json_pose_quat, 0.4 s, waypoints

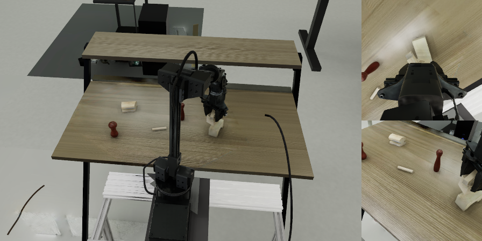R 267 -98 82, 2 -1 -100, -63 -77 0, 29. Camera -513 -65 772, 73 7 -68, 9 -100 0
{"arm": {"position": [0.267, -0.098, 0.082], "rotation": [0.001, 0.942, -0.336, 0.009], "gripper": 0.029}}

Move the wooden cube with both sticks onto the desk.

{"arm": {"position": [0.258, -0.042, 0.066], "rotation": [0.004, 0.943, -0.332, 0.016], "gripper": 0.018}}
